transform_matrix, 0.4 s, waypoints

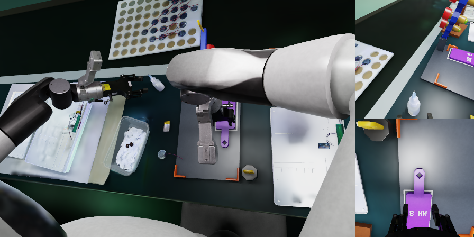R 363 -50 81, -3 0 -100, -4 100 1, 44. L 496 235 76, 39 -68 -62, -87 -49 0, 46. Camera 145 -199 773, 29 36 -89, 11 -93 -34
right matrix: -0.999 -0.037 -0.029 0.363 -0.037 0.999 0.004 -0.050 0.029 0.005 -1.000 0.081; gripper: 0.044
left matrix: 0.308 -0.870 0.386 0.496 -0.536 -0.494 -0.685 0.235 0.786 0.003 -0.618 0.076; gripper: 0.046

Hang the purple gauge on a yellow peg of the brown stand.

right matrix: -0.999 -0.038 -0.035 0.342 -0.038 0.999 0.001 -0.051 0.035 0.002 -0.999 0.020; gripper: 0.034
left matrix: 0.309 -0.869 0.386 0.496 -0.538 -0.495 -0.683 0.235 0.784 0.003 -0.620 0.076
